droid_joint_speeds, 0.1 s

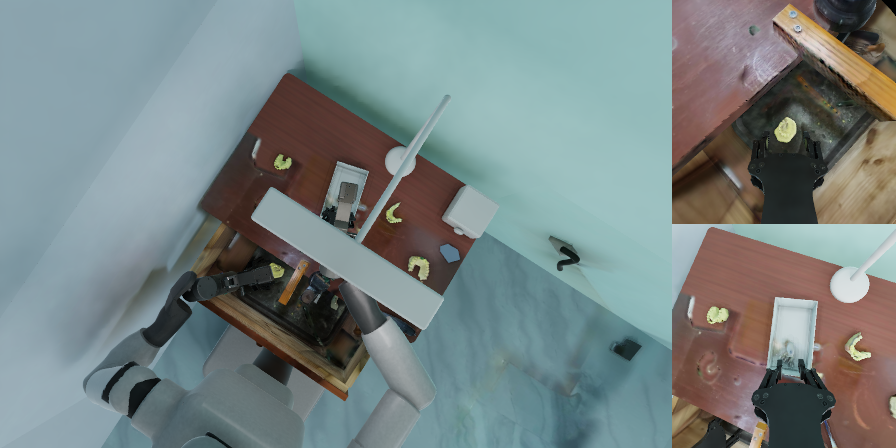R joints 75 5 -82 -71 124 41 -61, 541 87 80, 45 21 -87, 38 -93 -3, 29. L joints 35 23 -1 -124 16 41 -46, 273 176 -82, 41 -41 -82, -71 -70 -1, 62. Camera 450 41 1199, 5 3 -100, 54 -84 0

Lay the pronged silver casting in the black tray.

[0.01, -0.17, -0.09, 0.23, -0.05, -0.12, -0.01, 0.61, 0.00, 0.00, 0.00, 0.00, 0.00, 0.00, 0.00, 0.15]
